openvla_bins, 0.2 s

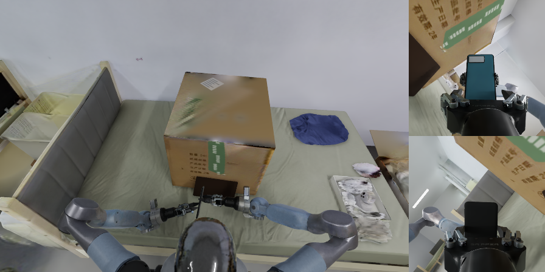R -18 314 1077, -99 -12 10, 9 7 99, 71. L -32 352 1072, 96 -28 -7, -9 -8 -99, 89. Camera 1241, 2 -67 -74

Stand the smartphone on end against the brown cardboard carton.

128 128 128 128 128 128 123 118 131 128 128 128 128 254
